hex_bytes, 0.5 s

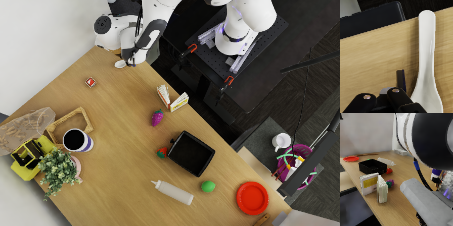R -193 1225 535, 12 99 7, 46 1 -89, 53. Camera 1474, 0 98 22, 100 0 0

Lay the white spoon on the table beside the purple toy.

8027F6882800800800677
